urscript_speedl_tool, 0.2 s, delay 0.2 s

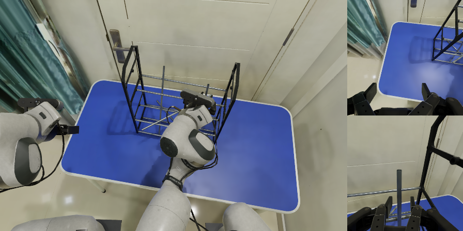R 153 800 539, 45 38 81, 89 -7 -46, 40. L -383 754 360, 3 89 45, 100 -1 -4, 89. Camera 1130, 2 87 49, 100 -2 0

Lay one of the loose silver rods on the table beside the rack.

speedl(in_tool([0.000, -0.002, 0.001, 0.00, 0.00, 0.00]), a=5) # right
rq_move(255) # right
speedl(in_tool([0.000, 0.000, 0.000, 0.00, 0.00, 0.00]), a=5) # left
rq_move(0) # left
